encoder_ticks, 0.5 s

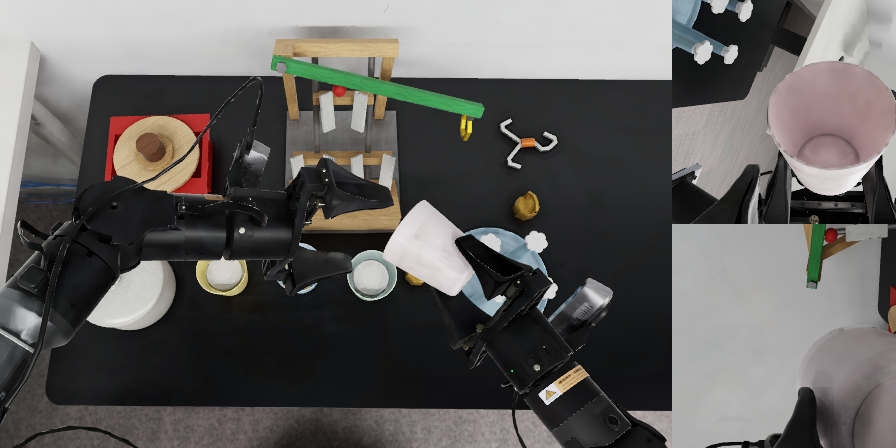R joints 37 52 -20 26 -14 90, 254 -132 339, 82 50 -28, -43 22 -88, 62. L joints -25 92 -68 -76 56 -12, 286 -30 372, 8 -92 -39, 38 -33 86, 100. Camera 149 -6 859, 28 -1 -96, -2 -100 0
2468,2638,1826,2345,1889,3074,62,1763,3095,1272,1188,2680,1907,100

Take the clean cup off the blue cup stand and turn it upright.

2528,2642,1840,2386,1779,3105,50,1763,3096,1269,1187,2680,1908,100
